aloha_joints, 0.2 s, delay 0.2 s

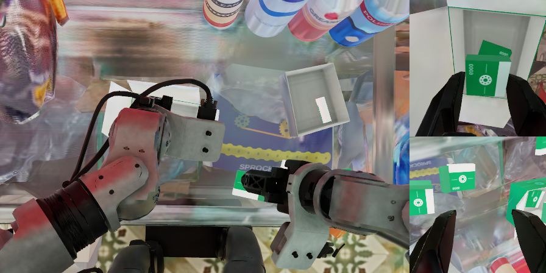R joints -121 -78 106 1 9 -53 52, 252 -105 103, 1 38 -93, 18 91 37, 50. L joints -130 33 -113 11 -56 45 -53, 325 43 64, 12 -2 -99, -98 15 -12, 38. Camera 301 3 699, 1 -5 -100, 3 -100 5
[-2.266, 0.582, -1.974, 0.199, -0.969, 0.783, -0.930, 0.46, -2.118, -1.361, 1.857, 0.017, 0.162, -0.924, 0.899, 0.61]

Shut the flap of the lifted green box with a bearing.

[-2.216, 0.590, -1.975, 0.169, -0.972, 0.790, -0.854, 0.34, -2.105, -1.327, 1.916, 0.018, 0.071, -0.852, 0.992, 0.61]
